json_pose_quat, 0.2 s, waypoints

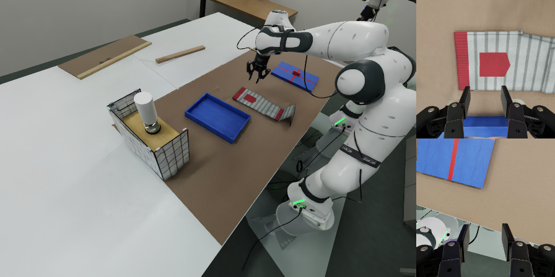R 311 -571 327, 0 0 -100, 34 -94 0, 40. L 588 105 146, 0 -2 -100, -99 -14 0, 45. Camera 264 981 717, 32 -49 -81, -74 -66 11
{"right": {"position": [0.311, -0.571, 0.327], "rotation": [0.000, -0.985, -0.174, -0.001], "gripper": 0.040}, "left": {"position": [0.588, 0.105, 0.146], "rotation": [0.006, 0.753, -0.658, 0.006], "gripper": 0.045}}

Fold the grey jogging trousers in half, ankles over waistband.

{"right": {"position": [0.311, -0.571, 0.328]}, "left": {"position": [0.620, 0.108, 0.118], "rotation": [-0.003, 0.753, -0.658, 0.004], "gripper": 0.046}}
